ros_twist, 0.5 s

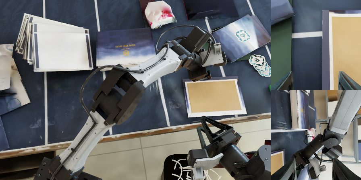R 244 -101 234, 60 75 -27, 30 10 95, 45. L 521 -90 49, 32 -58 -75, -90 -44 -3, 56. Camera 1 9 915, 38 13 -92, 34 -94 1

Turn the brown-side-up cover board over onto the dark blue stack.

right_twist: {linear: {x: 0.000, y: 0.000, z: 0.000}, angular: {x: 0.00, y: 0.00, z: 0.00}}
right_gripper: {position: 0.045}
left_twist: {linear: {x: -0.004, y: -0.022, z: -0.022}, angular: {x: -0.08, y: 0.08, z: -0.02}}
left_gripper: {position: 0.057}
